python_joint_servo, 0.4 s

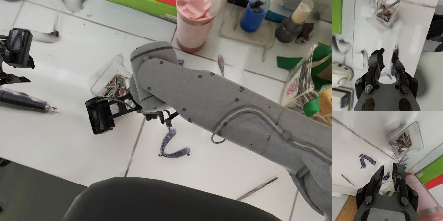R joints -3 -90 -7 -77 -26 -43 66, 355 122 125, -1 17 -98, 82 57 9, 22. L joints -49 -47 107 -93 39 -26 43, 337 377 149, 10 -56 -82, -98 -18 0, 20. Camera 187 16 1004, 18 6 -98, 29 -96 0
right.servo_j([-0.057, -1.579, -0.128, -1.338, -0.449, -0.751, 1.155])
right.gripper.move(0.022)
left.servo_j([-0.852, -0.828, 1.865, -1.626, 0.680, -0.462, 0.755])
left.gripper.move(0.020)

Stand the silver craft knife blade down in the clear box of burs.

right.servo_j([0.045, -1.547, -0.199, -1.394, -0.343, -0.803, 1.161])
right.gripper.move(0.028)
